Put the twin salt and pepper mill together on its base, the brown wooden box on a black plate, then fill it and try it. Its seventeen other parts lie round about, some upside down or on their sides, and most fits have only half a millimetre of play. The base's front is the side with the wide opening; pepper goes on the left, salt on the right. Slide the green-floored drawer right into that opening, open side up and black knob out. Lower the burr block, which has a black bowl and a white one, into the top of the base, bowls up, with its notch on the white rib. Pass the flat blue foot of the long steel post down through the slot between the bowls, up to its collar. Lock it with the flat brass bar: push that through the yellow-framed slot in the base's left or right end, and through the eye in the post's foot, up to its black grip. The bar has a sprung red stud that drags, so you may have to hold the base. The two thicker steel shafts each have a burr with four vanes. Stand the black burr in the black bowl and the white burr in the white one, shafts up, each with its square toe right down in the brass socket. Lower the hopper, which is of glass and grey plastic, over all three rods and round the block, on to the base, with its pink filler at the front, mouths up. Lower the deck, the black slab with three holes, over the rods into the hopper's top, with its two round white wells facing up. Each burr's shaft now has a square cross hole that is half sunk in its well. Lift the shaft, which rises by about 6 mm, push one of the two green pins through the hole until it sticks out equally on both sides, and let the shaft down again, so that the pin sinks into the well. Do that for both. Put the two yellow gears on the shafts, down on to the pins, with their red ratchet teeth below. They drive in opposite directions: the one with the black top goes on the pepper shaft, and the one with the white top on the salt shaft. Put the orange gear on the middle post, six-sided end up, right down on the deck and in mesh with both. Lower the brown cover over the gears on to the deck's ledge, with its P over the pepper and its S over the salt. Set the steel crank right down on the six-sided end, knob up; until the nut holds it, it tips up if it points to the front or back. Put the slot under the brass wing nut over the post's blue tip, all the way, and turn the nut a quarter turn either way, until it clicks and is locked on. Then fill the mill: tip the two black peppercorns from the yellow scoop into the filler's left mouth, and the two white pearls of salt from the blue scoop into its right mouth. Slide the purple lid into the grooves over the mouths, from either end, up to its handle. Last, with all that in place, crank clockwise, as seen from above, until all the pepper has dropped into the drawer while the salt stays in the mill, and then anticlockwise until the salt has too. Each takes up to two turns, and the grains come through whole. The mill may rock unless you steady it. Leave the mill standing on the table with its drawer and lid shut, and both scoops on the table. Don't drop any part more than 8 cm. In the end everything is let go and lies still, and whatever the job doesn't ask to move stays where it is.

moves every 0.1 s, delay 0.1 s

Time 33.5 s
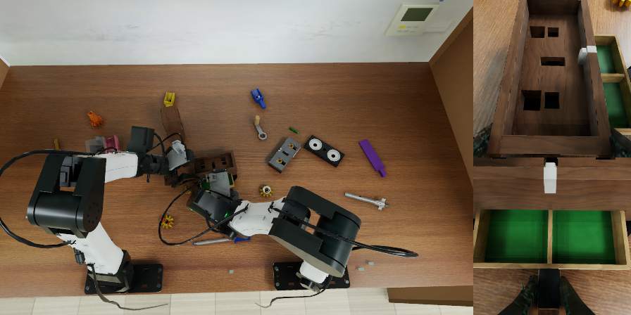C565 R487716324487576563598500520014 L470709340580558517520500402064

R497501515
R498501509
R498501509
R498501509
R498501510
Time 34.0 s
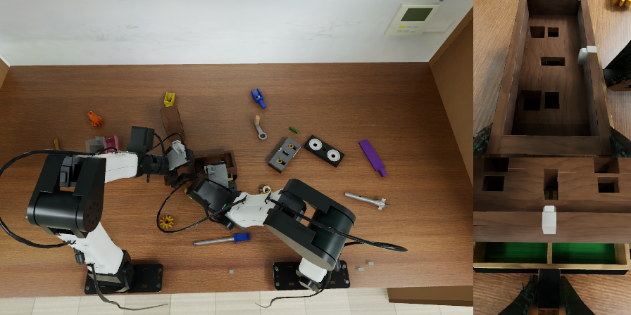C565 R486716330487577563598500520014 L470709340580558517520500402064

R499501505
R499501505
R499501506
R498500508
R498501507
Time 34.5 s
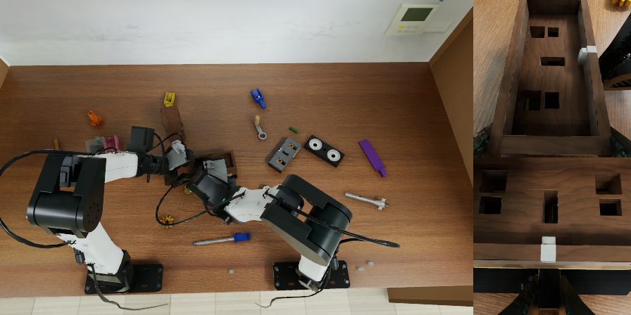C565 R486716333487577563598500520014 L470709340580558517520500402064

R499501505
R500501504
R500501504
R500501504
R501500504
R501500504
R501501503
R501500504
R501501504
R500500503
R500501503
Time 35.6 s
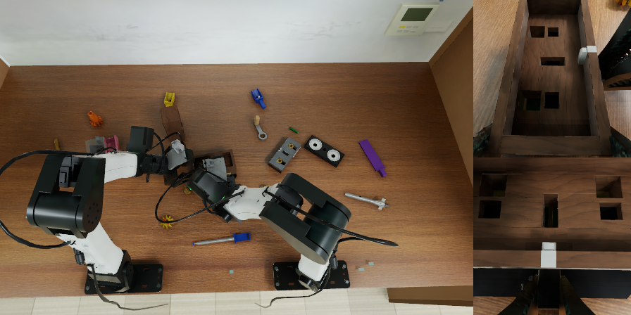C565 R485716334486577562598500521014 L470709341579558517521501402064

R500501502
R501501502
R501501502 L501500499
R501501502
R501501502
R501501502
R500500502
R500501502
R501501502
R500500501
R500500500
R500500500500500500539 L501500499500501500527
R499500500500500500539 L501500499500501500527
R499499500500500500527 L501500500501500500523
R499498498 L497502504
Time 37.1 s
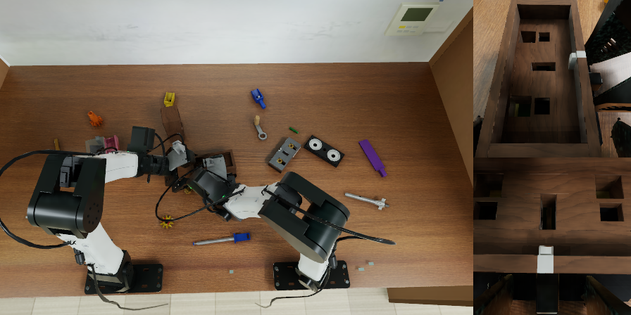C565 R485716334486577562598500521050 L471709339581557515518499402089

R500497498 L496503505501497502500
R500498498 L495503504500497502500
R500498498 L496504503499497502500
R500497499 L496504502499498502500
R501498499 L496503501
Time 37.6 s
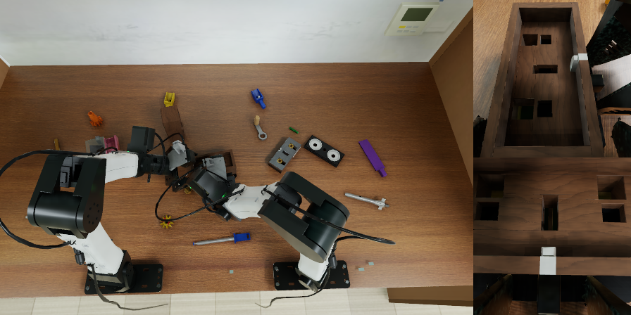C565 R485716334486577562598501521051 L471709340581557516518501402090

R501498499 L497502501
R501498500 L499502500
R502498500
R502498500
R501498500
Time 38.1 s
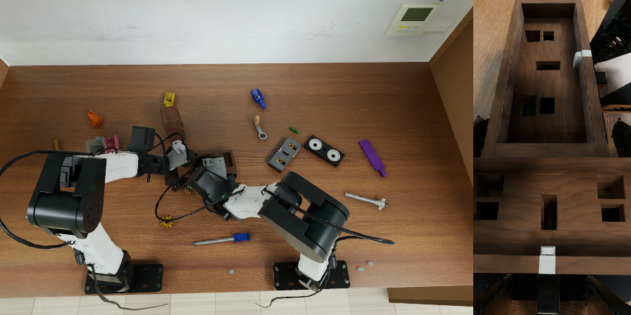C565 R485716334486578562598500521051 L471709340580558516519501402090

R501498501
R501498501
hold
hold
hold
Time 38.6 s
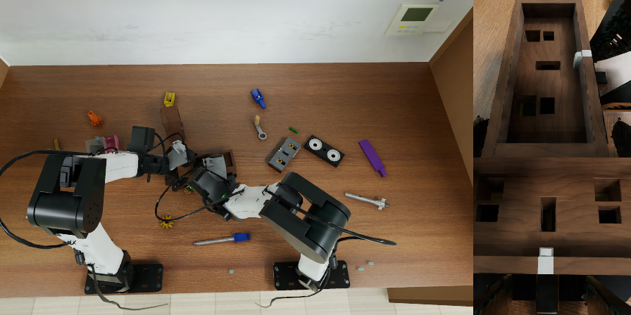C565 R485716335486577562598500521051 L471709340580558516519501402090

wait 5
R500494494 L493494499
R501487489 L487489499500499500500
R506471481 L477474501503499500500
R512460475500501501500 L472458502507501499500
R523465483501504502500 L476448507510500497500
